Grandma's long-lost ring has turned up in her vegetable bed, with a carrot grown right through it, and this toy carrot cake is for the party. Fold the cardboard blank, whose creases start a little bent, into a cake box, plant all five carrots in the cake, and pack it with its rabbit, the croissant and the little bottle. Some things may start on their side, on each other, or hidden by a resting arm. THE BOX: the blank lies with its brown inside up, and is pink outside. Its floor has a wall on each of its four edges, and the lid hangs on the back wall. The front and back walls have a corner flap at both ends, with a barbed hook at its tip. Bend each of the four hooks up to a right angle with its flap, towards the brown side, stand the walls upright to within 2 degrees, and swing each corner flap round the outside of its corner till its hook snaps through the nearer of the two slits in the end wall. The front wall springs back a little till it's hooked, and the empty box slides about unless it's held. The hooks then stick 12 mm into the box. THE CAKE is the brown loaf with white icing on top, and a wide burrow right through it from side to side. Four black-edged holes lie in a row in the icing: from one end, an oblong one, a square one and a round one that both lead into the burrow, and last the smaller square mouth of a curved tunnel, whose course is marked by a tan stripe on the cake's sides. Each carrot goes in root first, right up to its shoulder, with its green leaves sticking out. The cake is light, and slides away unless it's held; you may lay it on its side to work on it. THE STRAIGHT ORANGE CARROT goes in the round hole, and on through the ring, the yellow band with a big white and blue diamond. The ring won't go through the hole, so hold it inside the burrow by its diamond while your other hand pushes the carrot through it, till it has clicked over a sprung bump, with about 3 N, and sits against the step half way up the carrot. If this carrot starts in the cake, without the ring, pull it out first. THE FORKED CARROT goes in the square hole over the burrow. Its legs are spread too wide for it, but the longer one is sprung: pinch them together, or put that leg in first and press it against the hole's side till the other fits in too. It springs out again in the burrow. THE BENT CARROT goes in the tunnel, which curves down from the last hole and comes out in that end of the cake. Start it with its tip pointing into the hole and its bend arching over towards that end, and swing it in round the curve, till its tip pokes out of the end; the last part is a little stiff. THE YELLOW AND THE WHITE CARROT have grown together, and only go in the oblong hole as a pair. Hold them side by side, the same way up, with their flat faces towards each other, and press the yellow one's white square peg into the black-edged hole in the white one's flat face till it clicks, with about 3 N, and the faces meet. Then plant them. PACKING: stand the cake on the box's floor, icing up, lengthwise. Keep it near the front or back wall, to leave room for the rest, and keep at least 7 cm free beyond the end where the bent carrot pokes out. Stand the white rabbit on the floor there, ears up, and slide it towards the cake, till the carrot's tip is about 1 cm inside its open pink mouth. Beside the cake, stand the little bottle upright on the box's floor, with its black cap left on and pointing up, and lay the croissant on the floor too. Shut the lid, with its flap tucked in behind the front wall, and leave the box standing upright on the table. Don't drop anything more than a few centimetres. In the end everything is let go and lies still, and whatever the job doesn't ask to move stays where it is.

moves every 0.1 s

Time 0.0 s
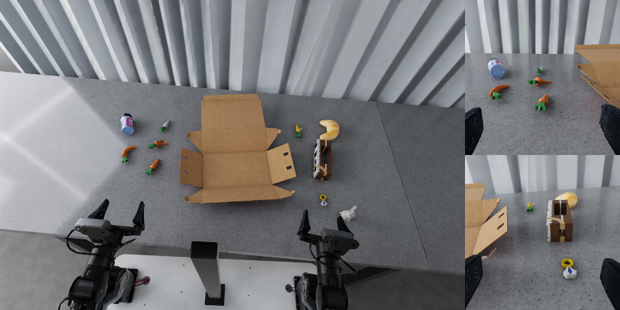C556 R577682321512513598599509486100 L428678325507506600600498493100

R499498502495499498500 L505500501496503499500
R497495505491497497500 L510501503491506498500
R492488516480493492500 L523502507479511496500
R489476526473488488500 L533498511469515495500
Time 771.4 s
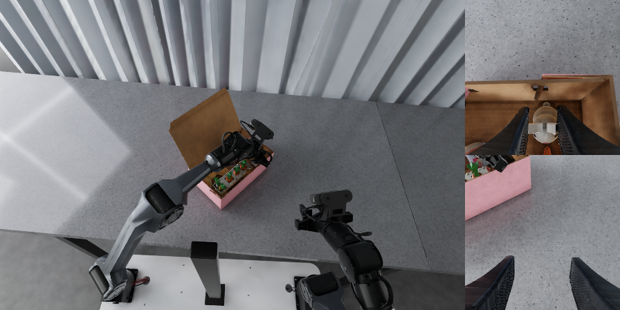C556 R562664321487565575599500517046 L531691382534581549573511432024

L499506497
L499506497
L499505497
L499505497
L499506497
L499506497
L499505497
L499505497
L499506497
L499506497
L499506497
L499506497
L499506497
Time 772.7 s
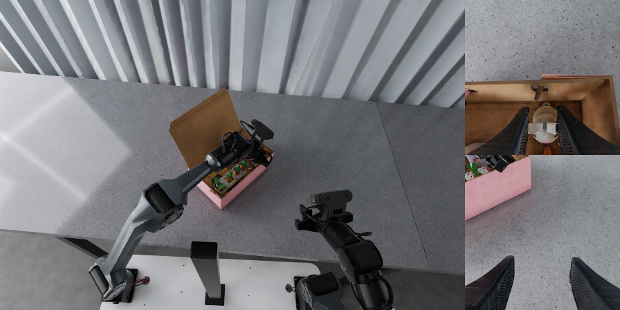C556 R562664321487565575599500517046 L531691382534581549573511432024

L499505497
L499505497
L499505498
L499505497
L499504497
L499505498
L499505497
L499504497
L499505498
L499505498
L499505497
L499505498
L499505498
L499505497
L499505497
L499505498
L499504497
L499504497
L499502497
L499501497
L498501496
L497501494
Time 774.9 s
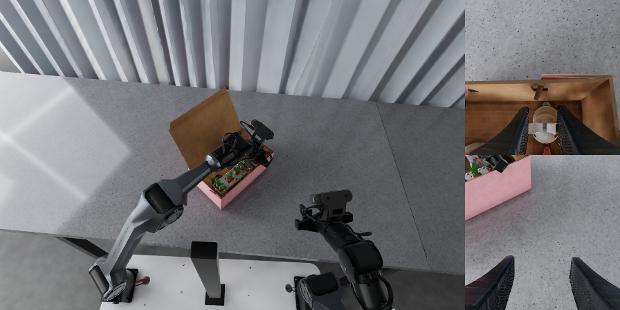C556 R562664321487565575599500517046 L531691382534580549573511432024

L496501493
L495501492
L495501494
L496501495
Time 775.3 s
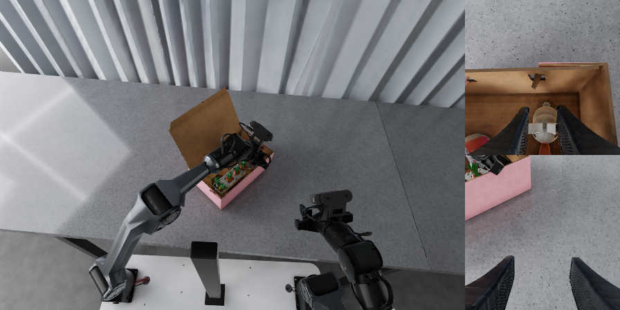C556 R562664321487565575599500517046 L529691380533581548573511432024

L497501496
L498501497
L498501498
hold
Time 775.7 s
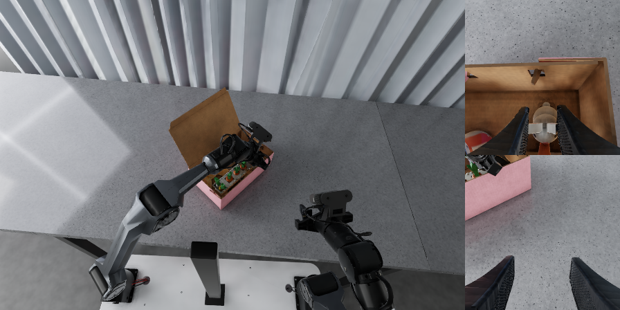C556 R562664321487565575599500517046 L529691379533581548573511432024

hold
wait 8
L499501499
hold
hold
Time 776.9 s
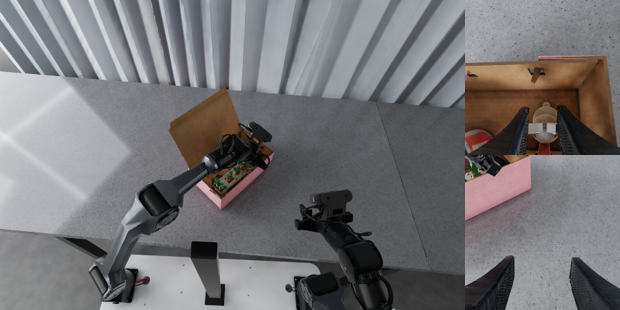C556 R562664321487565575599500517046 L529691379533581548573511432024

hold
hold
L499500500500500500514
hold
L500500500500500500496
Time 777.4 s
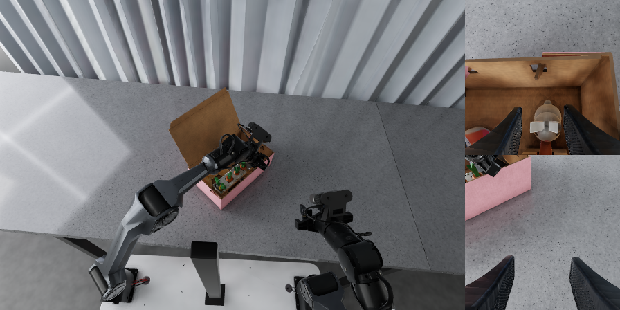C556 R562664321487565575599500517046 L528692379532582548573511432033

L501498500500500499489
L502498500500500499495
L502497501
L502497501
L502497501
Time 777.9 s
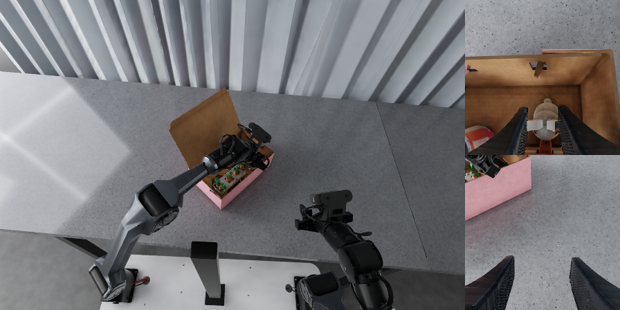C556 R562664321487565575599500517046 L528692378532582548573511432026

L502497501501500499512
L502497501501500499512
L502497501501500499506
L502497501
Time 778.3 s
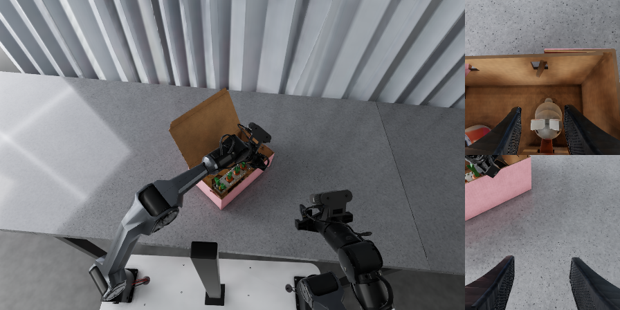C556 R562664321487565575599500517046 L528692378532582548573511432036

L503498501
L503497501
L502497501
L502497501
L502497501
L503497501
L503498501
L502497501
L502495501
L502488501
L502480500
L505472501501501497529
L508469501501501495529
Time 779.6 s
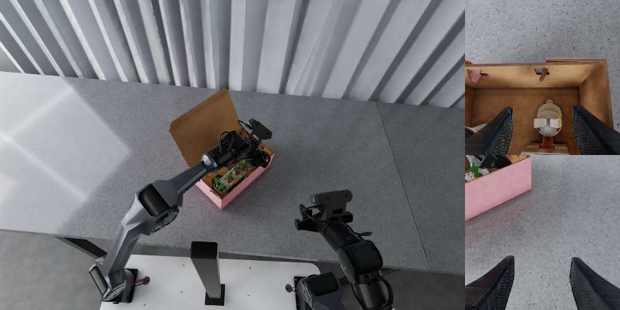C556 R562664321487565575599500517046 L528684378533581548573510433064

L516475502501502491515
L523484503500503487500
L521493504500503488500
L518496505501503490500
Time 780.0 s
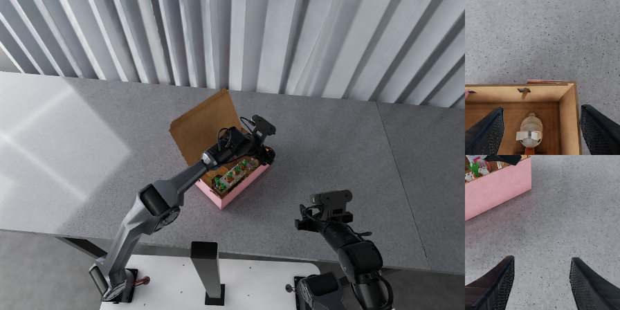C556 R562664321487565575599500517046 L534681377541579546572503431065

L511495506502501494500
L506496506502501496500
L504496506502500497500
L504495506502500497500
L504495506502500497500
L504496506502500497500
L504495506502500497500
L504495506502500497500
L504495506502500497500
L503495505502500497500
L503495505502500497500
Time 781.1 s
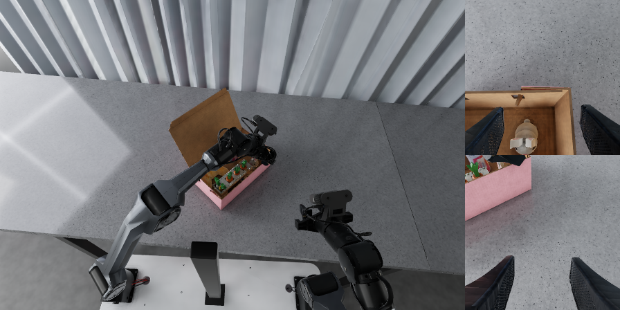C556 R562664321487565575599500517046 L535681377543578546572501430065

L503495505502500497500
L502496505502500497500
L502496504502500497500
L502497504
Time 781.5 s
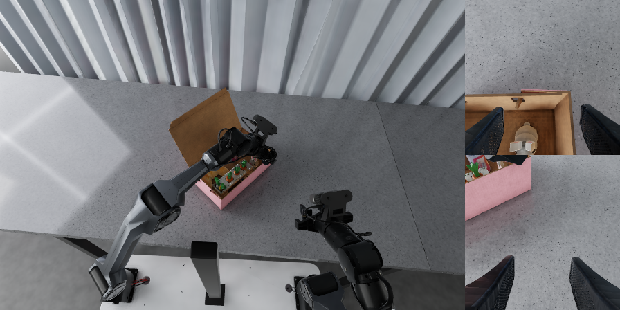C556 R562664321487565575599500517046 L535681378544577546572501430065

L501497503
L501496503
L501495503
L501494503
L501495503
L501495503
L501495503
L501495503
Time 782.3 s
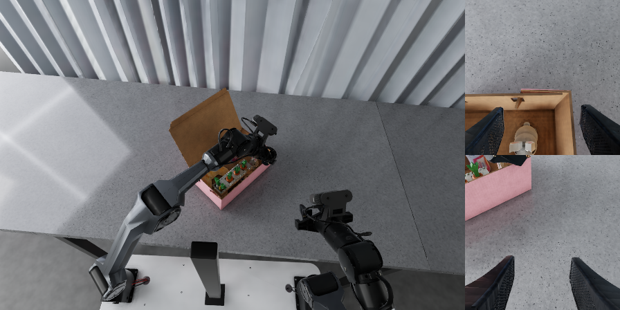C556 R562664321487565575599500517046 L536682378544577546572501430065

L501494503
L500495503
L500496502
L500497501
L500496501
L500497501
L500497501
L500496501
L500496501
L500496501
L500496501
L500496501
L500497501
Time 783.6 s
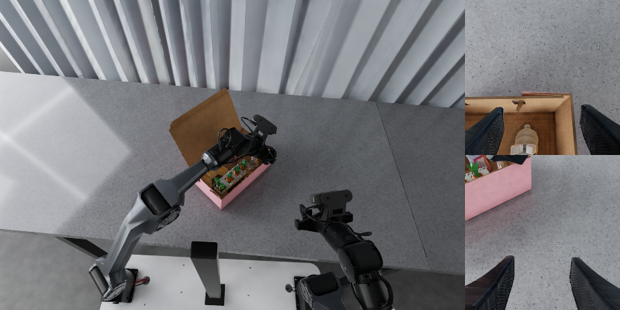C556 R562664321487565575599500517046 L536681379545576547572501430065

L500497501
L500497500
L500497500
L501497500
hold
L500498500
hold
L500498500
L501498500
L501500500
L501502500
L502508501
L502514501
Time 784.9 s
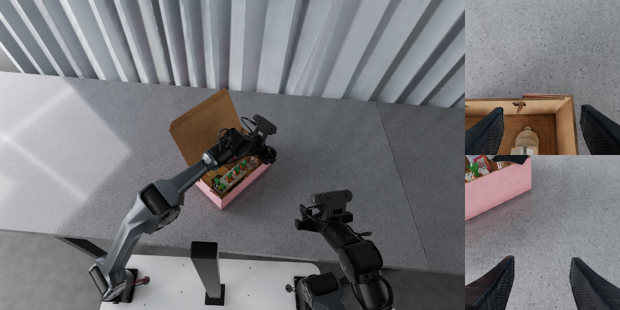C556 R562664321487565575599500517046 L536682379545576547572501430065

L502517502
L503519502
L503515501
L502513501
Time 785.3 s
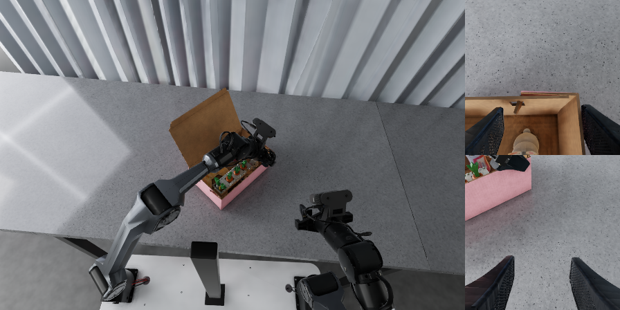C556 R562664321487565575599500517046 L536686380545575548572501430065

L502510500
L501507500
L501506500
L501506499
L501506499
L501506500
L501505499
L501505499
L501505499
L501505500
L501505500
L501505499
L501505499
L501505499
L501505500
L501505499
L501505499
L501505500
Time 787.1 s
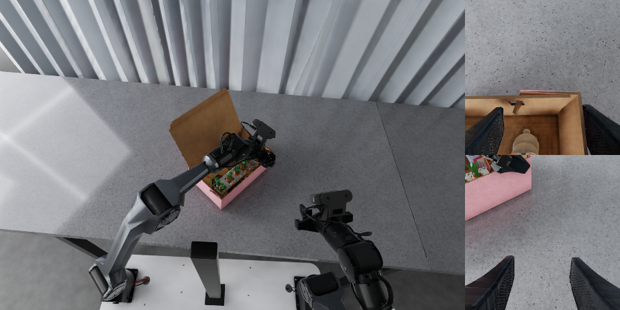C556 R562664321487565575599500517046 L536688380546575548572501430065

L501504500
L501504499
L501504499
L501504500
L501504500
L501504499
L501504500
L501504500
L501504499
L501504499
L501504500
L501504500
L501504500
L501505500
L501505500
L502505500
L502506500
L502505500499501501483
L502504500499501501483
L502503500499500500491
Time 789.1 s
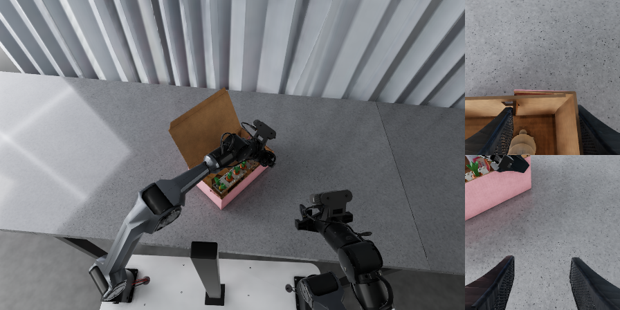C556 R562664321487565575599500517046 L537688380546575547571500430049

L500503500
L500503499
L501503499
L501503499
L501503498
L502504498
L502504498
L502503498
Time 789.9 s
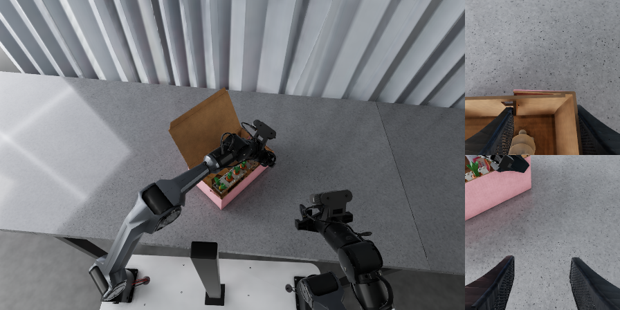C556 R562664321487565575599500517046 L537688380546575547572500430048

L502503498
L501503499
L501503499
L501504499
L501503499
L501503499
L501503499
L501504499
L501503499
L501503499
L501503499
L502503498
L501503499
L501503499
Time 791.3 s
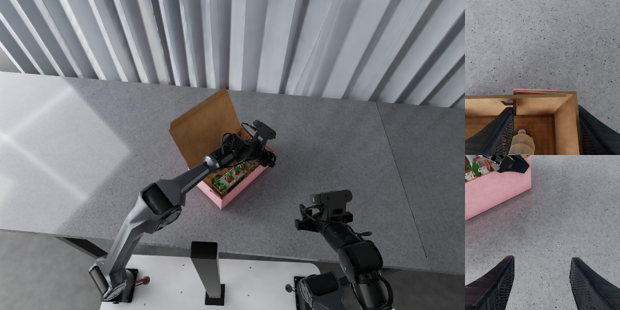C556 R562664321487565575599500517046 L537689380546576547572499431048

L501502498
hold
hold
hold
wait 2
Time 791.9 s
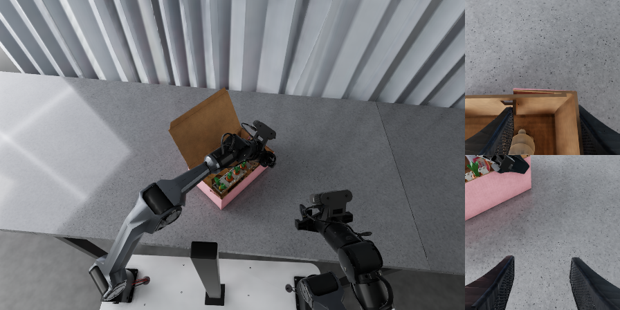C556 R562664321487565575599500517046 L537689380545576547572500431048

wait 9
L501500499
hold
hold
hold
L500500500500500500514
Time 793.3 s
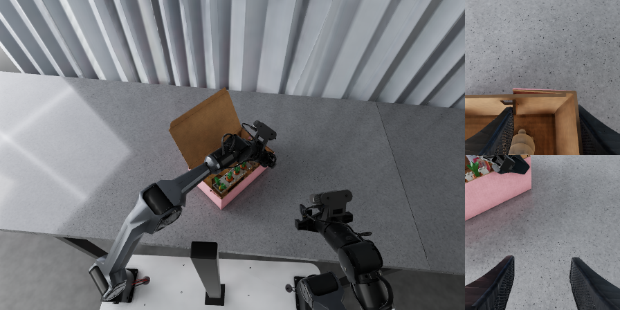C556 R562664321487565575599500517046 L537689379545576547572500431052

L500500500500500500514
L499500501500500500507
L497500503
L497500504
L497500504
L496500504
L496500505
L495500505
L495500505
L495500505
L496500505
L495496504
L495492504
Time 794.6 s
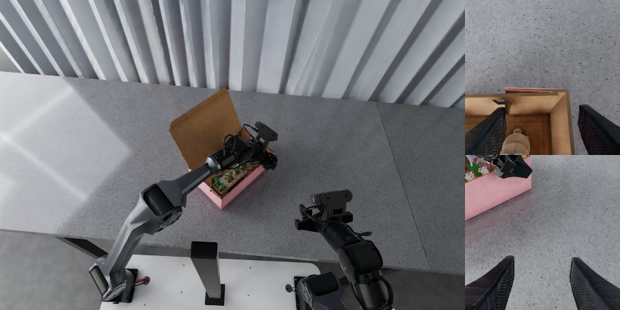C556 R562664321487565575599500517046 L538689378545576546571500430061

L494482503
L494471502
L494469502
L493472503
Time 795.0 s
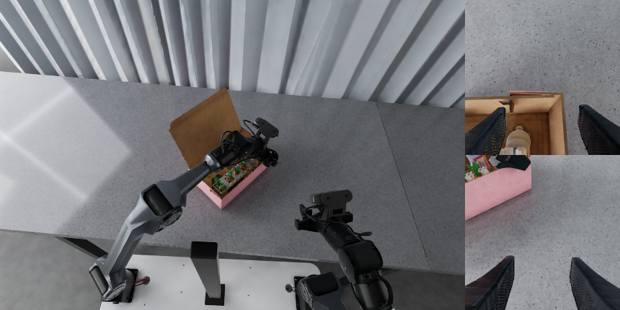C556 R562664321487565575599500517046 L538683377545577546571500430061

L494480503
L495487504
L495492505
L495494505
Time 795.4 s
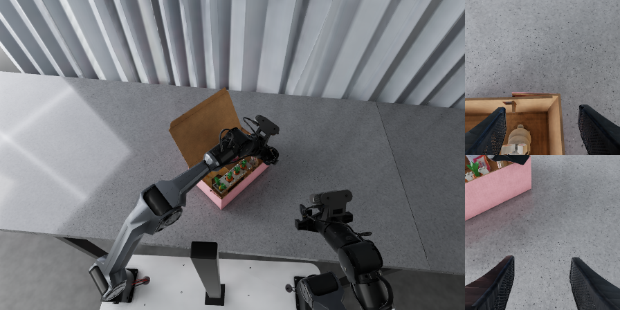C556 R562664321487565575599500517046 L537680377545577546571500430061

L496494505
L496494506
L496494506
L496494505
L496495505
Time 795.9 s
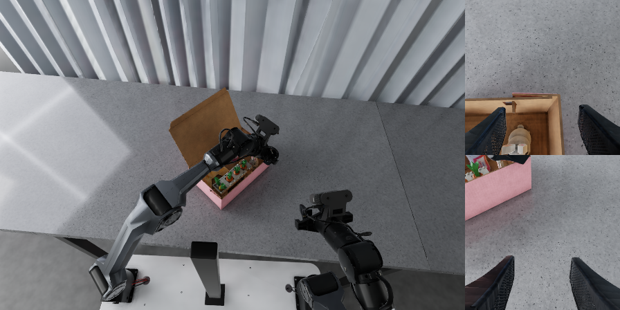C556 R562664321487565575599500517046 L537680377545577546571500430061

L496495506
L496495505
L496495505
L496495506
L496495505
L496495505
L496495506
L495495506
L496495505
L496495505
L495495506
L496495506
L496495505
L496495505
L496495505
L496495506
L496495506
L496495505
L496496505
L496497504
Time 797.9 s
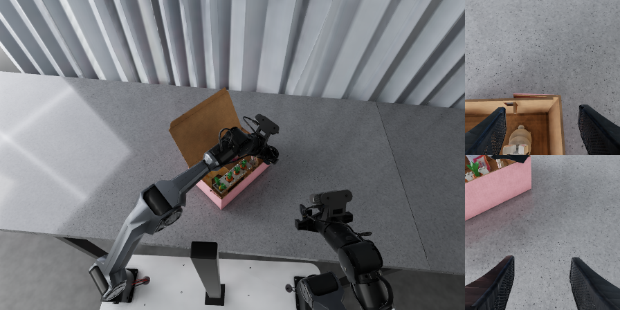C556 R562664321487565575599500517046 L537680377545576546571500430061

L493490503503499499478
L490483501506498498478
L481466497512496495490
L475450493519495492500
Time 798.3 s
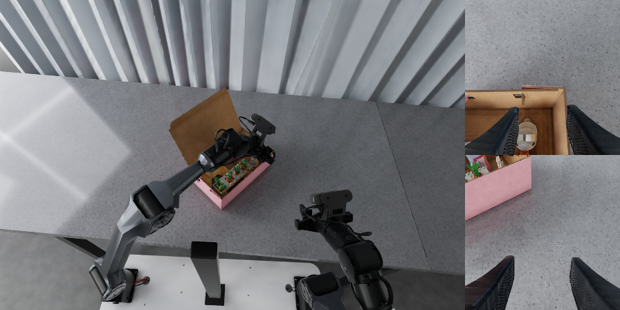C556 R562664321487565575599500517046 L533675376545573551573503432040

L466444487523496489500
L462445481525498488500
L455457477524501488500
L452469474522503488500
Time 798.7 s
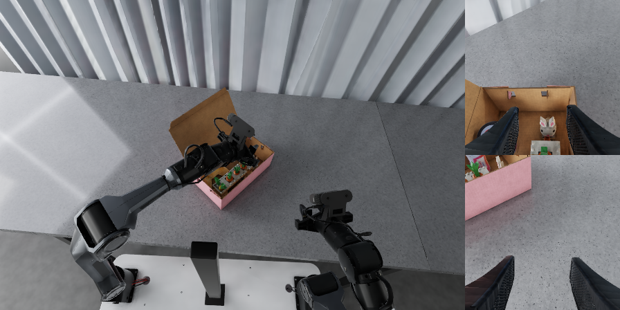C556 R562664321487565575599500517046 L518659368552552568575509435040

L450481473519505489500
L446489475517505489500
L445494476515505489500
L445497477514504489500
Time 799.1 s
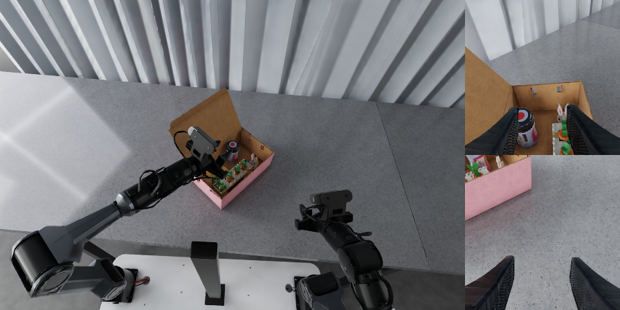C556 R562664321487565575599500517046 L498653359560531573574511434040

L445498479513503489500
L445498481511502489500
L445499487510501490500
L444499493508499490500
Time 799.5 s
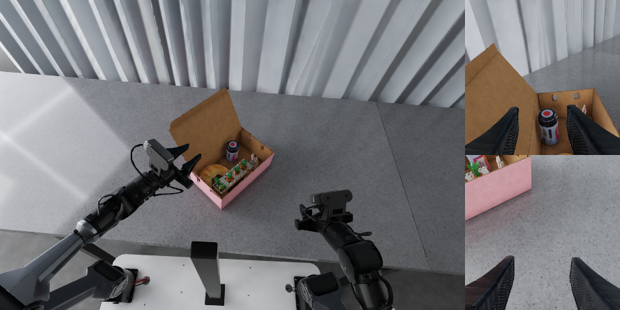C556 R562664321487565575599500517046 L474647352563507578576513437040

L465505499504499494500
L486509503499500496500
L499513508496501498500
L500515512494500498500
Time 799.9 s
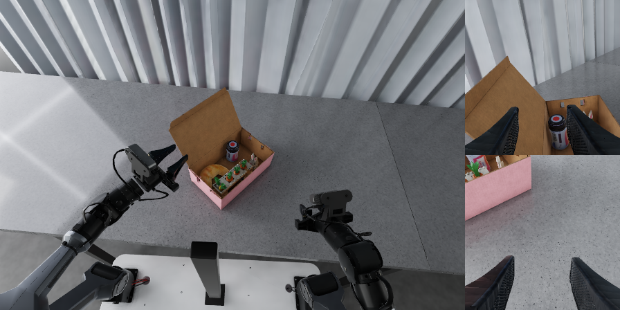C556 R562664321487565575599500517046 L470645350564501577576516436040

L499516513493499498500
L499516513493498498500
L499517513492498498500
L499517513493498498500
L498517514492498498500
L498517514493498498500
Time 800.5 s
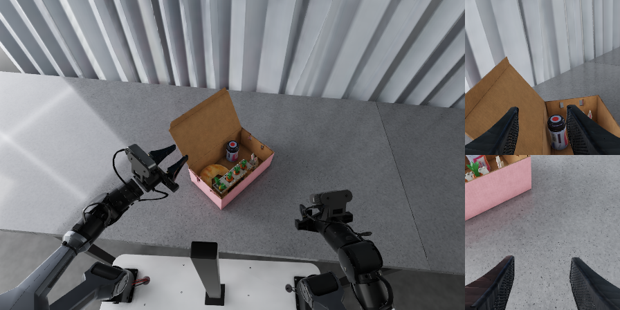C556 R562664321487565575599500517046 L470645349564501576575516436040

L498516514493498498500
L499516514493498498500
L499516514493498498500
L499516514493498498500
L499516514493498498500
L498516514493498498500
L498516514493498498500
L498516514493498498500
L499516514493498498500
L499516514493498498500
L499516514493498498500
L499516514493498498500
L498516514493498498500
L498516514493498498500
L498516514493498498500
L480512524494497495500
L460509534495497493500
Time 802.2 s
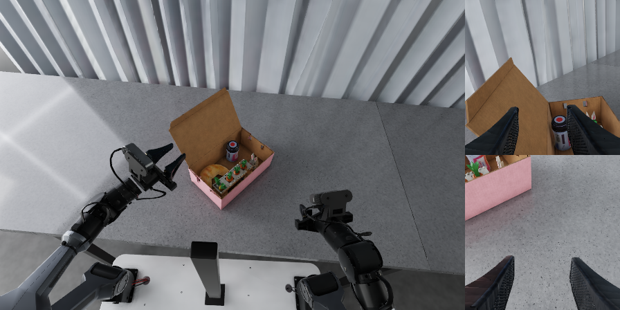C556 R562664321487565575599500517046 L467644351563500578577515438040

L457508548493502491500
L463509558491507491500
L474508553491508491500
L480509543492506492500
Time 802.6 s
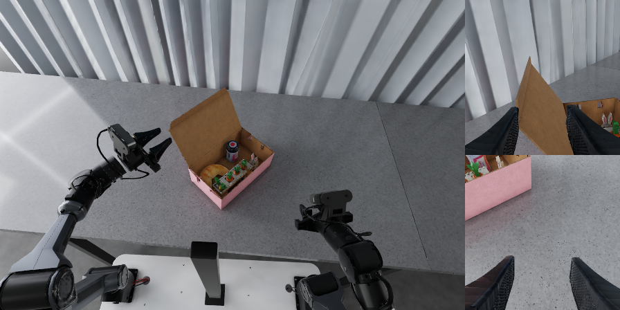C556 R562664321487565575599500517046 L457644364569500572572511431040

L486510530493502493500
L489510523494499493500
L490510519494497493500
L490509519494496493500
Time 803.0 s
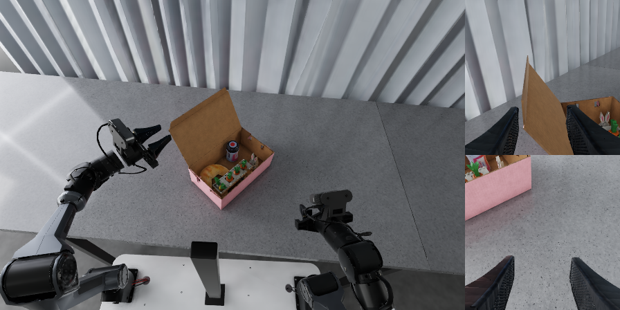C556 R562664321487565575599500517046 L457644366572501569569510428040

L490509519495496493500
L490509519495496493500
L489509519495496493500
L489509519495496493500
L489509519495496493500
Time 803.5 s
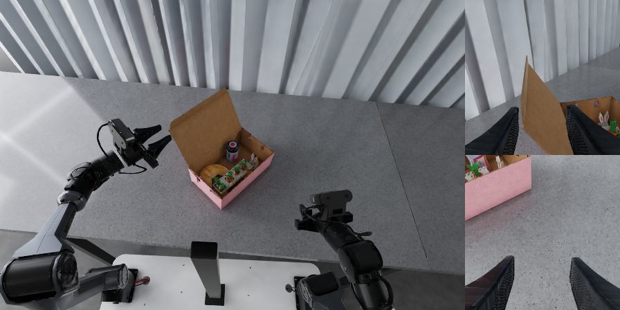C556 R562664321487565575599500517046 L457644366572501569569510428040

L490508519495496493500
L490508519495496493500
L489508518495496493500
L489509519495495493500
L490509519495495493500
L489509519495496493500
L488509519495495493500
L489509519495495493500
L489509519495495493500
L489509519495495493500
L489509519494495493500
L488509519494495493500
L488509519494495493500
L488509519495495493500
L489509519495495493500
L489509519495495493500
L489509519495495493500
L489509519495495493500
L488509519495495493500
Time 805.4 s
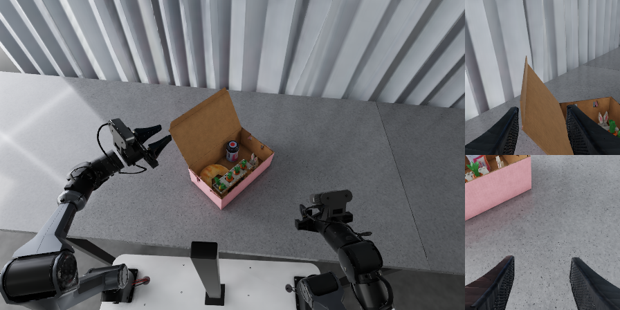C556 R562664321487565575599500517046 L457644366572501569569509428040

L488509519495495493500
L490507516496496494500
L491506514496496495500
L491506514496496495500
L491505514496496495500
L491505514496496495500
L491505514496496495500
L491506514496496495500
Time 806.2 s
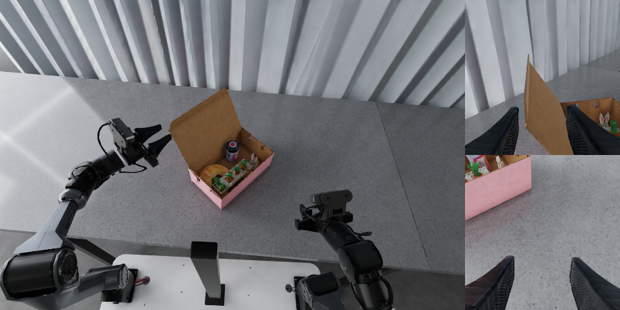C556 R562664321487565575599500517046 L457645367572501569569507428040

L491506514496496495500
L493505511497497496500
L494503509498497496500
L494502509498497496500
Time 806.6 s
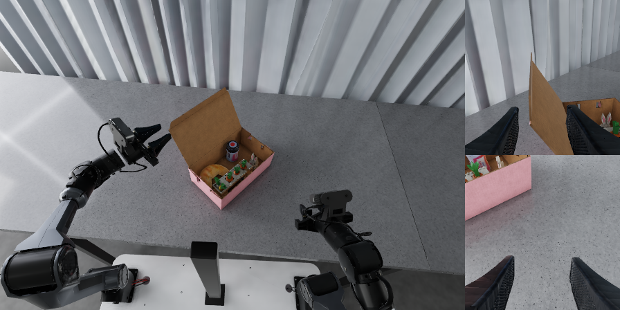C556 R562664321487565575599500517046 L456646368571501570570506429040

L494503509498497497500
L495503508498497497500
L494503508498498497500
L494503508498498497500
L495503508498498497500
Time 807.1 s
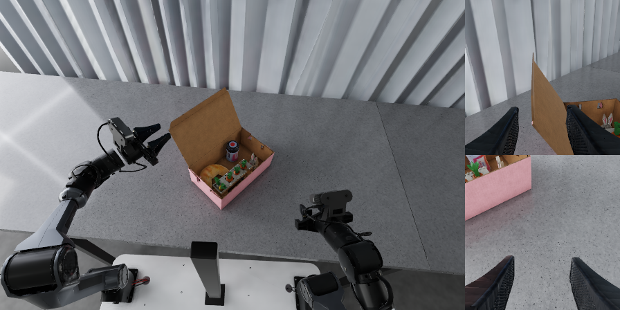C556 R562664321487565575599500517046 L456646368571501570570505429040

L496503508498498497500
L496503508498498497500
L495503508498498497500
L495503508498498497500
L495503508498498497500
L495503508498498497500
L496503508498498497500
L496502506498498497500
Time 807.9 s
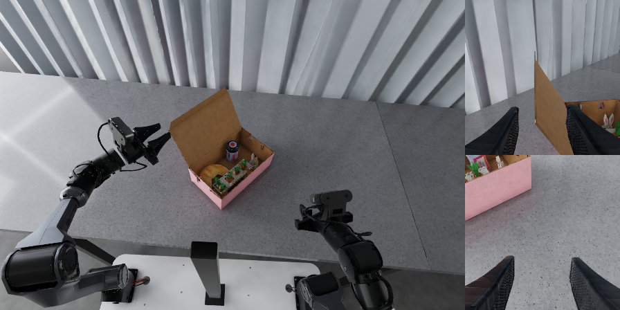C556 R562664321487565575599500517046 L456646369571501571571504429040

L497501504
L498500503
L498500503
L498501503
L498501502
L498501502
L498501502
L500500505
L502500508
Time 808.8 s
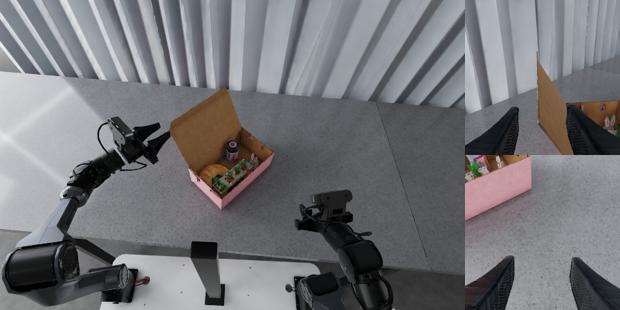C556 R562664321487565575599500517046 L455646370570501572572503430040

L507500515
L513500519
L515499520
L515499519501499500500
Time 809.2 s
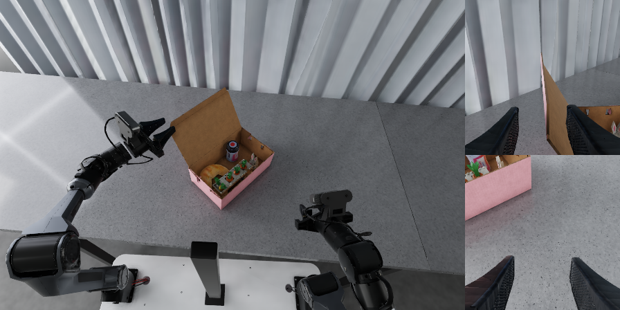C556 R562664321487565575599500517046 L459647376569501572572501431040

L512498513
L508498507
L505497503
L503496500
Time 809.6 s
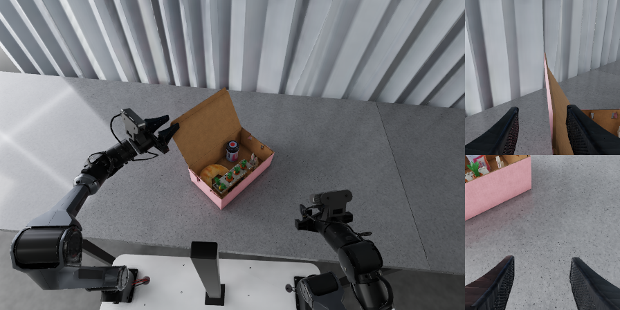C556 R562664321487565575599500517046 L461647379568501573573501432040

L503496499502501500460
L503496498502501500460
L503496498502501501476
L503496498
